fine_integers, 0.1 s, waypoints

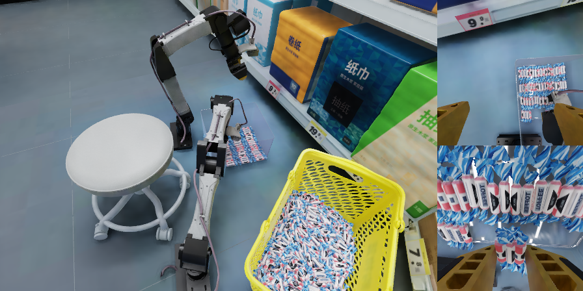R 144 184 51, -15 6 -99, 6 -100 -7, 29. L 275 346 312, 44 -3 -90, -3 -100 2, 94. Camera 38 -500 821, 11 65 -75, 99 -17 0
14377,18370,5053,-30621,-954,2345,2948,27534,34612,31192,30367,-342,7039,9400

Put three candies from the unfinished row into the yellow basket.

15076,17199,7928,-30644,-971,2353,2280,27535,34610,31201,30365,-343,7045,9400
